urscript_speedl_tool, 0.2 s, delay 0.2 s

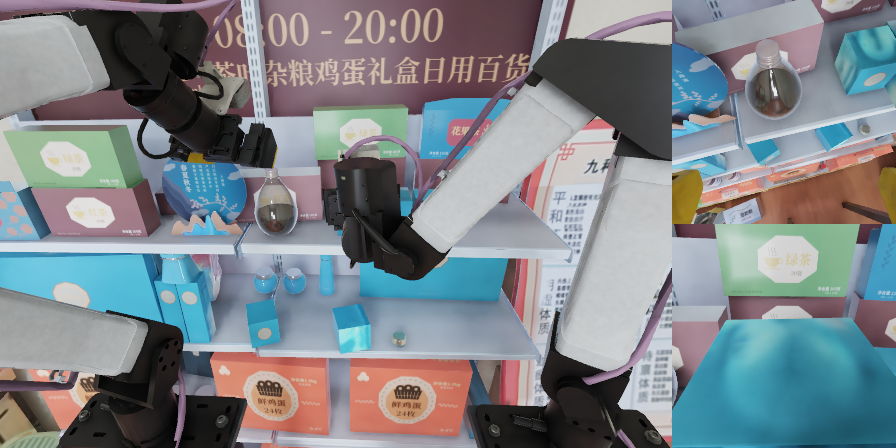R 39 235 555, 5 6 100, 100 -7 -4, 69. L -160 155 520, 22 66 72, 96 0 -29, 93. Camera 670, -1 47 88, 100 2 0

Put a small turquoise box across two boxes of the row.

speedl(in_tool([0.000, 0.173, 0.186, -0.08, -0.15, 0.09]), a=5) # right
rq_move(177) # right
speedl(in_tool([0.000, 0.000, 0.000, 0.00, 0.00, 0.00]), a=5) # left
rq_move(1) # left
